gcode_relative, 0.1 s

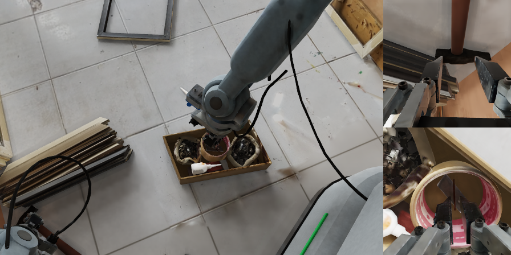R 340 -117 33, -1 1 -100, -1 -100 -1, 11. L 582 365 59, 44 3 -90, -8 100 0, 36. Camera 219 147 864, 23 -30 -93, -78 -62 0

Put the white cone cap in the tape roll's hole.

T1 G91 G1 X2.0 Y-0.9 Z14.8 A0.0 B0.0 C-0.3 S11.6
